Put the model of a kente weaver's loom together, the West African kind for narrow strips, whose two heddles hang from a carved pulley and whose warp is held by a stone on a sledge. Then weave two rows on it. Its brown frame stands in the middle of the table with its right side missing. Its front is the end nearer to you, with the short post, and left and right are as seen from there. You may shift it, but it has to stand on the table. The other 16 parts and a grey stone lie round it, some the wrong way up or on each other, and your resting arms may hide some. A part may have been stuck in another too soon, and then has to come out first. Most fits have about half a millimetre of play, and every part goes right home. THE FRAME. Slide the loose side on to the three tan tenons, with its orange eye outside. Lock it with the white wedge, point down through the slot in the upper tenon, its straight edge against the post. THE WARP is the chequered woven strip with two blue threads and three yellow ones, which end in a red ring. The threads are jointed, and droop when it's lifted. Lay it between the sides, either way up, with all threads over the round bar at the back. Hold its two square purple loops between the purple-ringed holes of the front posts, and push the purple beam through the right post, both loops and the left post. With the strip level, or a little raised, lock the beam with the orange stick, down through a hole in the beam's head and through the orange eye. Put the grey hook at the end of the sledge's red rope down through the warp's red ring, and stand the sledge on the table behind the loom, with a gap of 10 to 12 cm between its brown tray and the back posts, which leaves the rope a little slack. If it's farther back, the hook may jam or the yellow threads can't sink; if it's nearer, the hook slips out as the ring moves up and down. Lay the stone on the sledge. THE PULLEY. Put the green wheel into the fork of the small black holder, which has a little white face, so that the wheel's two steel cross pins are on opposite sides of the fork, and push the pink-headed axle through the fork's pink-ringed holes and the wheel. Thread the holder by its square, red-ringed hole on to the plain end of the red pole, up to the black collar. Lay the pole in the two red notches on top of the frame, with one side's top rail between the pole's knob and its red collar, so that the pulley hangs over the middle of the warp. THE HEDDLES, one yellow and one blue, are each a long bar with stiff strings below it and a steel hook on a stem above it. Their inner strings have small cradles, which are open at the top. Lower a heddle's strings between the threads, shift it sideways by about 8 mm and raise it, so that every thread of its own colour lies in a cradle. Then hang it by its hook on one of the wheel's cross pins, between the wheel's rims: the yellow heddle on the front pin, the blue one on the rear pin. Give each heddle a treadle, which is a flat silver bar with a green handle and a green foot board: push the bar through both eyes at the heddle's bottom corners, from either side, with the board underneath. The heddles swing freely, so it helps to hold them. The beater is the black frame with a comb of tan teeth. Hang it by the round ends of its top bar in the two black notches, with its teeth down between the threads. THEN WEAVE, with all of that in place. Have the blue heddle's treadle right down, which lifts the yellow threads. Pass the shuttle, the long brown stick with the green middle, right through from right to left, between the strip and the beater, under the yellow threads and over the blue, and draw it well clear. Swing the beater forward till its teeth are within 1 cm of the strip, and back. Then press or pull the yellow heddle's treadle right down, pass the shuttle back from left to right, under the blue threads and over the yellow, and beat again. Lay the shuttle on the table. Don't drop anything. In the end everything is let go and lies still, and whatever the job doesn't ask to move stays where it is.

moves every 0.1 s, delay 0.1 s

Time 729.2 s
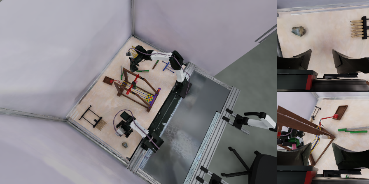C574 R480782383422534447482569570079 L465811247445567450427490568080

L510495455484494509500
L512496450483494509500
L510495458486495508500
L506493465487496508500
